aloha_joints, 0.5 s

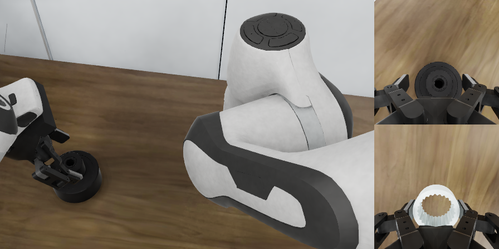R joints 11 -3 17 -137 -1 136 65, 438 -23 123, 4 -1 -100, -99 -14 -4, 65. L joints 9 -4 4 -149 -51 142 70, 452 287 79, 25 -44 -86, -86 -50 1, 85. Camera 53 23 793, 57 7 -82, 13 -99 0
[0.165, -0.078, 0.064, -2.606, -0.897, 2.481, 1.229, 0.99, 0.186, -0.057, 0.296, -2.397, -0.010, 2.370, 1.137, 0.76]

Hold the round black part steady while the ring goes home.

[0.296, 0.086, 0.231, -2.553, -1.162, 2.189, 1.718, 1.00, 0.338, 0.311, 0.390, -1.913, -0.143, 2.193, 1.201, 0.47]
